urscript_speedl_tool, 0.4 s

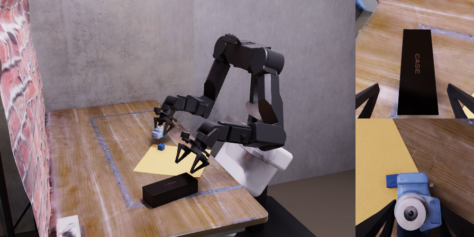R -89 721 1774, -38 80 -47, -78 0 63, 55. L 28 672 1310, -59 70 -40, -56 0 83, 98. Camera 791, 0 34 94, 100 0 0

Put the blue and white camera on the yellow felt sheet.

speedl(in_tool([0.021, -0.103, 0.015, 0.27, 0.00, -0.39]), a=5) # right
rq_move(217) # right
speedl(in_tool([0.000, 0.000, 0.000, 0.00, 0.00, 0.00]), a=5) # left
rq_move(1) # left
